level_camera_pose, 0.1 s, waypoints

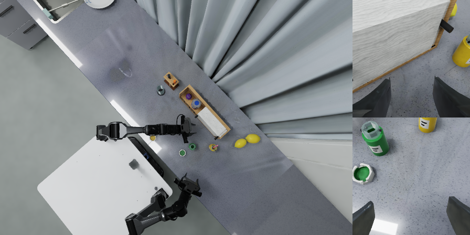R 88 1158 -245, 33 74 58, 87 0 -49, 69. L 110 1202 44, 84 54 2, 12 -13 -98, 45. Camera 1299, 0 100 10, 100 0 0
R522790189533574558587500451069 L528800261584554502512487402045

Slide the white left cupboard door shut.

R522790189532574559587500451070 L528803264578562509521488403037
